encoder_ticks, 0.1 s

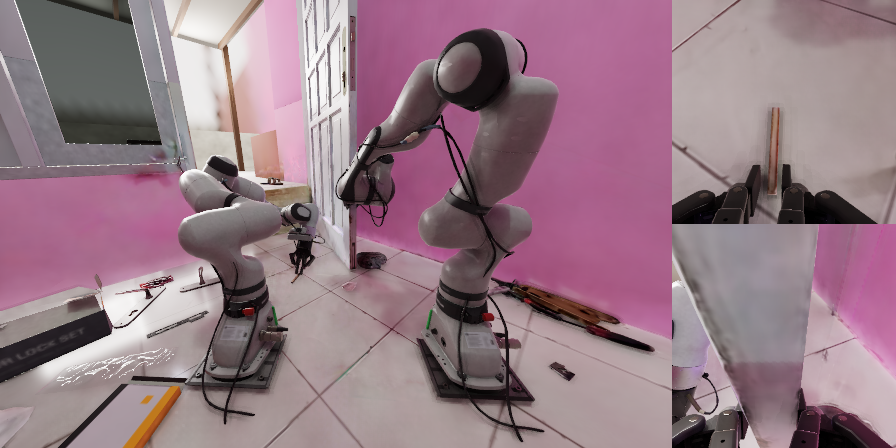R joints 5 -18 40 -158 37 196 -14, 464 -7 324, 73 29 -62, 37 -93 0, 39. L joints -127 -68 114 -113 54 89 145, 398 248 19, -60 13 -79, 21 98 0, 22. Camera -532 -1 537, 96 7 -28, 6 -100 -2
2100,1849,2502,246,2467,4273,1887,39,598,1270,3345,760,2661,3062,3699,22

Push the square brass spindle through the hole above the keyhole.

2110,1839,2499,236,2469,4270,1891,0,600,1270,3345,758,2659,3062,3700,21
